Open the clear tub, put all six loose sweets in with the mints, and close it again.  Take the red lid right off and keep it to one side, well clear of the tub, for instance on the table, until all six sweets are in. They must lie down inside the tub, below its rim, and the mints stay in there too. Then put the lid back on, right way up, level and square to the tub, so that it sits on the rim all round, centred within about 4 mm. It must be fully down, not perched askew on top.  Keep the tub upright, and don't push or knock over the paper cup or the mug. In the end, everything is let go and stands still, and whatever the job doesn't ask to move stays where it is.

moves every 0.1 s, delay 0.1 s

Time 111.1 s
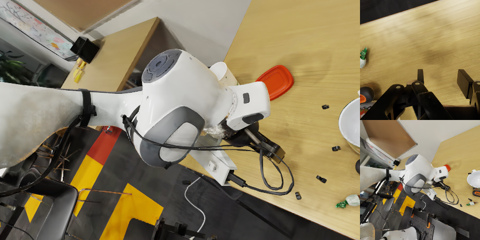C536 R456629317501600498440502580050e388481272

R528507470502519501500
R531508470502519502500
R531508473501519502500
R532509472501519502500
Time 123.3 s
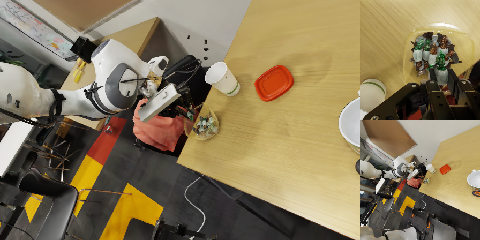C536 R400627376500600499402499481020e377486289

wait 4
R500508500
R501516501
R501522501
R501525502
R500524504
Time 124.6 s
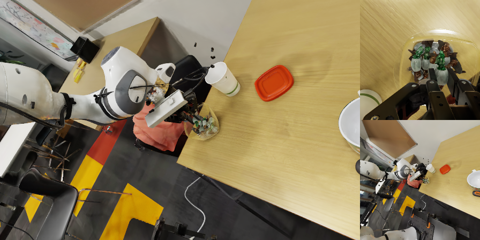C536 R399634374499600498402499481020e378489292

R501514506
R501513506
R501510507
R501508507
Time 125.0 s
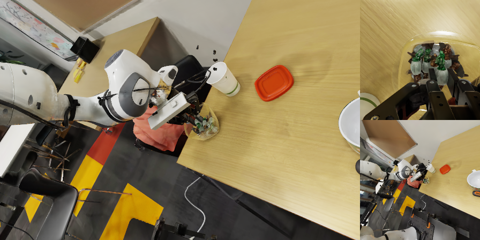C536 R399637374499600498402499481020e379490293

R501506507
R501505507
R501505507
R501505507
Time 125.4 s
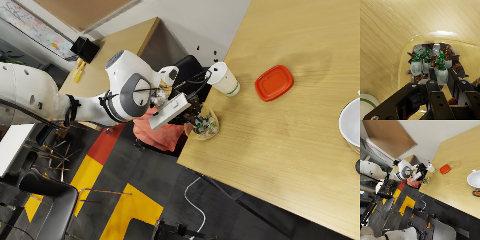C536 R399637374499600498402499481020e379491294

R501505505
R500504503
R500502502
hold
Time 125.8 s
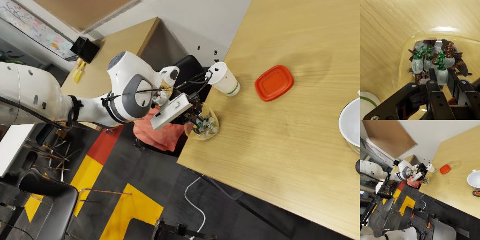C536 R400638376499600499402499481020e379492295

hold
hold
hold
hold
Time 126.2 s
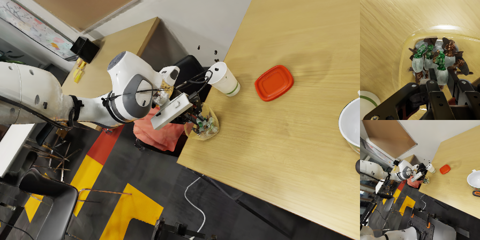C536 R400639376500600500402499481020e379492295

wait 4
R500498499500500500514
R500498499500500500507
R500498499500500500507
R500498499
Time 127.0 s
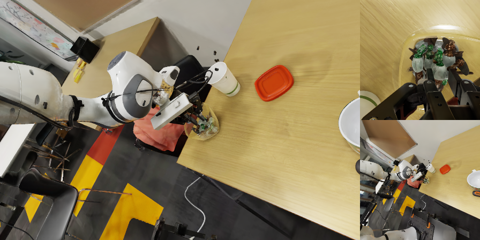C536 R400639376500600500402500481027e379492295

R499487496
R499476494
R498467493
R497463491
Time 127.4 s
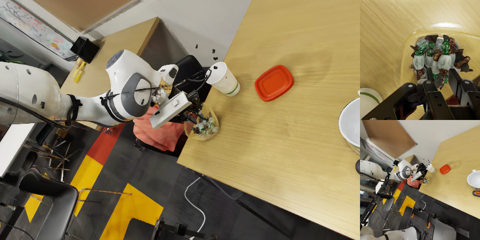C536 R400636377500600500402500481027e379491294

R510466493
R522472496
R529480498
R538489502499499502493
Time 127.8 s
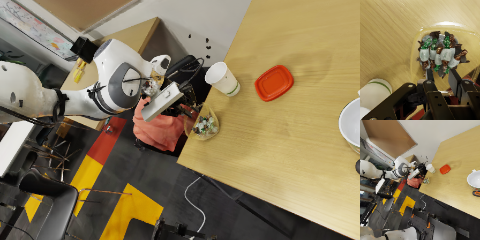C536 R403627377502600501402502483027e377487289

R543496505499498502493
R542500508499498503494
R543506511499498503500
R544510514499498503500
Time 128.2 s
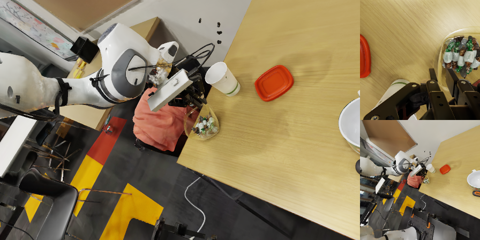C536 R416623377503600500401503484019e381487288

R542512515499498504500
R543515516500498504500
R544516516500498504500
R542517516500498504500
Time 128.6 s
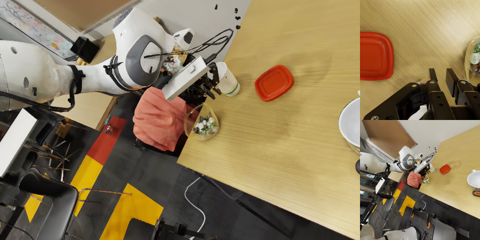C536 R430624380503600500401503484019e386492291

R541521516500498504500
R540525516500498505500
R538527516500498505500
R530533514500498505500
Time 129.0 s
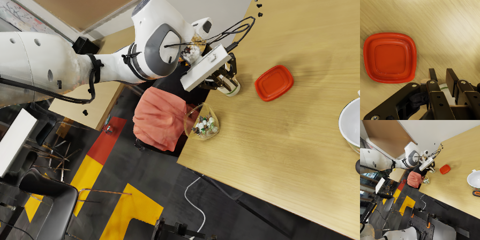C536 R442628382504600499401504485019e391498295

R522536513500498504500
R514536511501498504500
R509533510501498504500
R508527509501498504500
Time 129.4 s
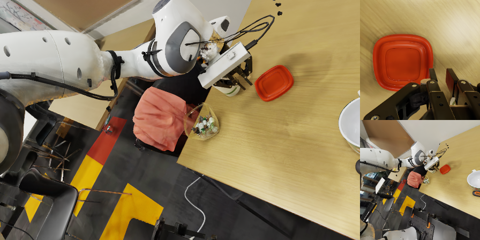C536 R449636383503600498401503485019e396506299

R507520508502498504500
R506517507502498504500
R504516506502498504500
R502516505502498504500
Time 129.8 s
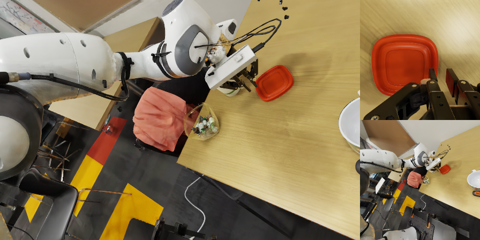C536 R451641384503600498401502485019e397510301

R501517505502498504500
R500517505503498503500
R500517505503498503500
R501514505503498503500
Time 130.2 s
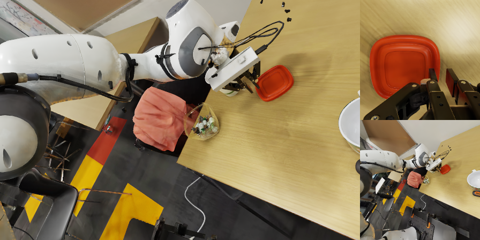C536 R451644384503600497401502485019e398512302

R501511504502498503500
R501508505502498503500
R501507505503498503500
R501507504502498503500
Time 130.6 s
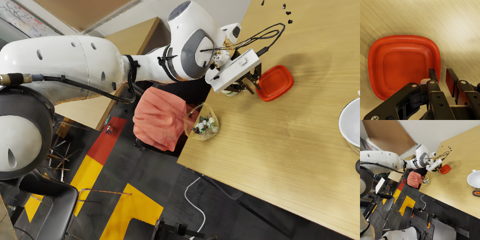C536 R451645385503600498401502485019e398513302

R500507504502498503500
R501507503502498503500
R501505503502499502500
R500503502
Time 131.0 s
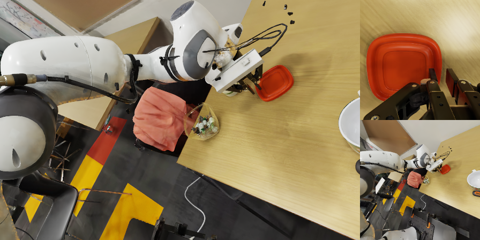C536 R451646385501600499401501484019e399514302

R498501502
R497499502
R497498501
R499498500
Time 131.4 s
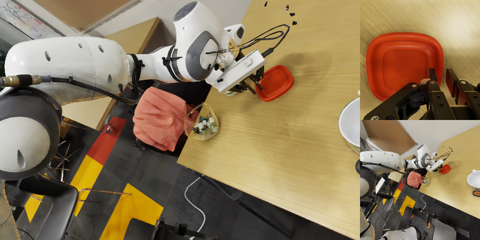C536 R451647386500600500401500483019e400514302

hold
R500499498
R500499498
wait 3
R498502500
R497505501
R497507502
R497510501
R498512499
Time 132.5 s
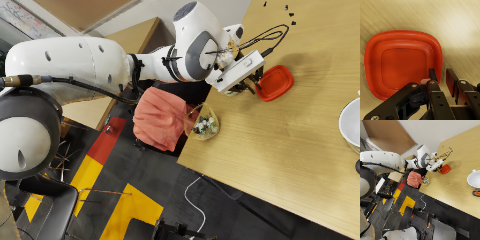C536 R451647386500600500401500483019e400515302

R499512499
R500510499
R500507499
R501505500
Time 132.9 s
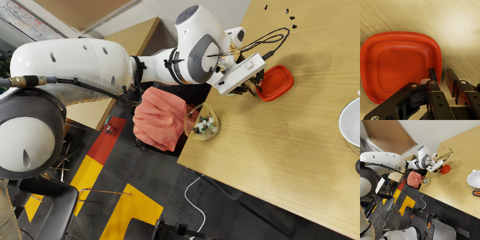C536 R450649386499600500401499483019e400516303

R501503500
R501503500
R501503500
R501503500
R501503500
R501503500
R501503499
R501502499
R501502499
R501502499
R501502500499500500480
R502502500499500500480
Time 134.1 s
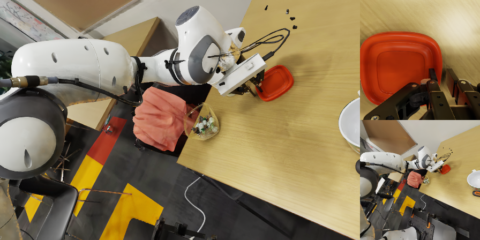C536 R450650386500600500401500483018e400516303

R502502500499500500483
R500502500499500500490
R500502500499500500490
R500502500499500500490
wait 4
R499502499
R499502499
R499502499
R499502499
R499502499
R498492497
R497482495
R496459495
R495436494
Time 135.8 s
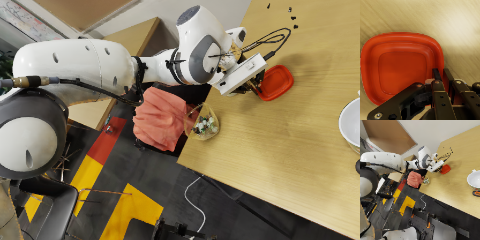C536 R451650386500600500401500483009e400515303

R491415493
R490426492
R484424488
R471430484499501501490
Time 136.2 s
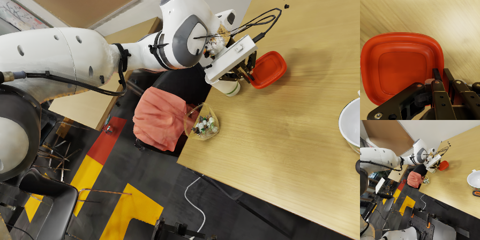C536 R452633388501600501401501483009e397508299

R459429481
R447441479
R440454476
R438467474
